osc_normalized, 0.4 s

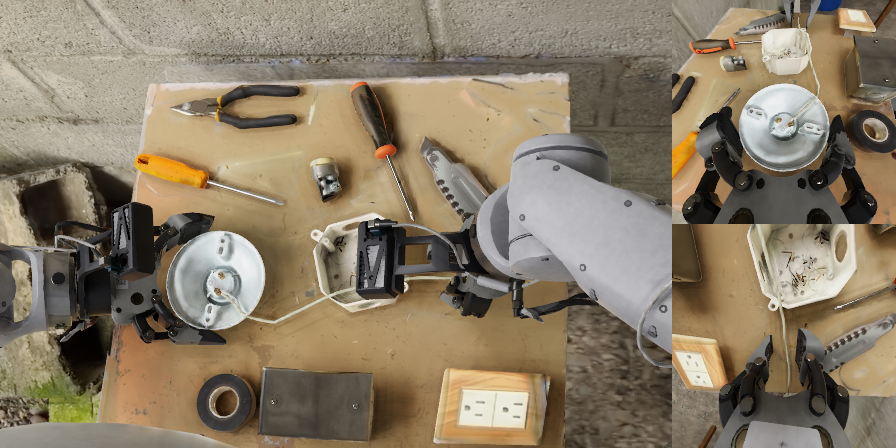R 337 -100 24, -2 42 -91, 100 5 0, 32. L 322 138 30, 20 -89 -40, -98 -22 0, 115. Camera 106 -192 956, 29 22 -93, 9 -98 -20

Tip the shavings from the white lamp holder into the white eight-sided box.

[0.002, 0.000, 0.002, -0.003, 0.003, 0.012, 0.68, 0.000, 0.000, 0.000, 0.000, 0.000, 0.000, -0.80]
